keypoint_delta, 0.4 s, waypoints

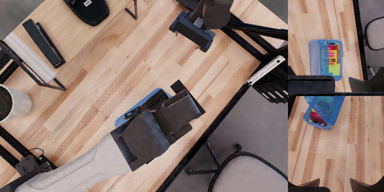R 152 606 227, -29 84 -45, -83 1 56, 74. L 33 542 -57, 28 96 3, 59 -15 -79, 74. Camera 723, 1 100 6, 100 -1 0

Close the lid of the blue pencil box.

R500500500500500500500500500 L536559464490504494478503496
